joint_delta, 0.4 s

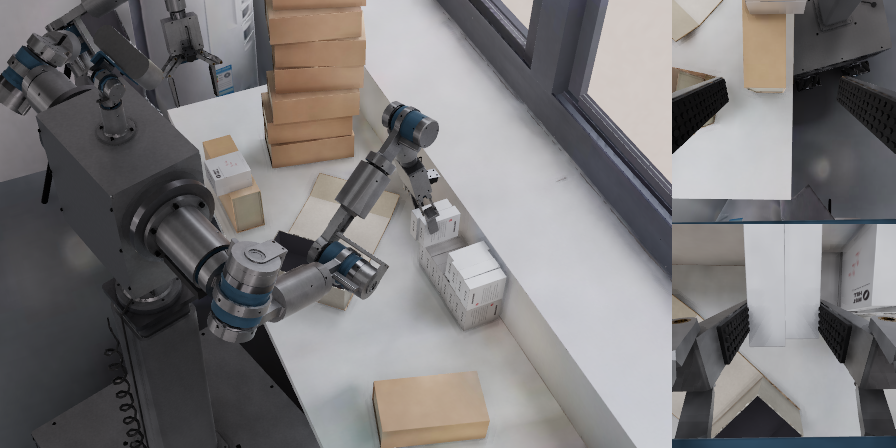R joints 155 -102 -91 -57 -11 109 21, 604 -201 173, 26 -7 -96, -25 -97 0, 52. L joints -127 -46 112 -112 -82 113 59, 388 397 242, -8 -34 -94, -97 26 -1, 92. Camera -545 -1304 1840, 43 53 -73, 78 -63 0

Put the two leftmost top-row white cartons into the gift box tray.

R489496468413515585511492 L499494509498504500493501
